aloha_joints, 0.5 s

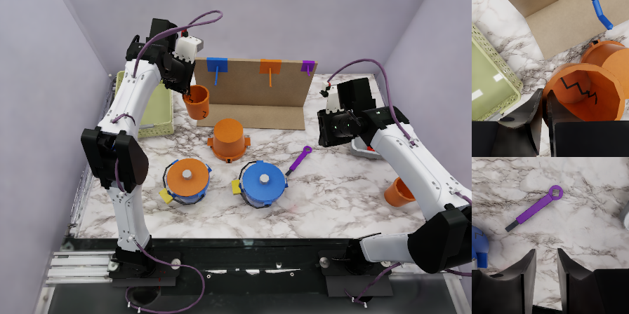R joints 13 79 70 -47 0 0, 321 -227 189, 54 13 -83, 23 -97 0, 24. L joints -11 119 124 -58 11 13, 490 191 223, 53 -28 -80, -47 -88 0, 7. Camera -109 44 852, 49 -1 -87, -1 -100 0
[-0.189, 2.085, 2.164, -1.020, 0.194, 0.228, 0.08, 0.226, 1.384, 1.227, -0.815, 0.001, -0.006, 0.27]

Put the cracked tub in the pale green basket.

[-0.023, 2.105, 2.202, -1.042, 0.336, 0.404, 0.00, 0.226, 1.384, 1.227, -0.815, 0.001, -0.006, 0.28]
